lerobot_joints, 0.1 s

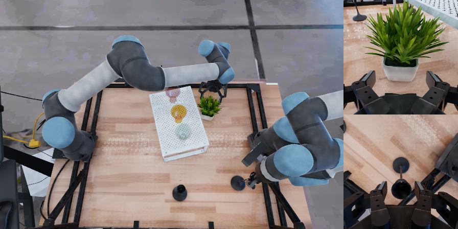R joints -180 -136 145 -99 -90 60, -168 -314 230, 0 0 -100, 67 -74 0, 47. L joints -145 -26 44 -66 -133 143, 239 -201 64, -81 20 -54, 24 97 0, 85. Camera -283 -15 1031, 42 2 -91, 1 -100 -1
{"right_j1.pos": -179.7, "right_j2.pos": -136.2, "right_j3.pos": 144.9, "right_j4.pos": -98.6, "right_j5.pos": -89.9, "right_j6.pos": 59.6, "right_grip.pos": 56, "left_j1.pos": -145.3, "left_j2.pos": -25.9, "left_j3.pos": 44.3, "left_j4.pos": -66.0, "left_j5.pos": -132.6, "left_j6.pos": 143.2, "left_grip.pos": 100}

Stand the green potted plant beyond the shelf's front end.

{"right_j1.pos": -179.7, "right_j2.pos": -136.5, "right_j3.pos": 143.6, "right_j4.pos": -97.1, "right_j5.pos": -89.9, "right_j6.pos": 59.6, "right_grip.pos": 72, "left_j1.pos": -146.9, "left_j2.pos": -28.1, "left_j3.pos": 50.4, "left_j4.pos": -70.2, "left_j5.pos": -132.8, "left_j6.pos": 143.1, "left_grip.pos": 100}
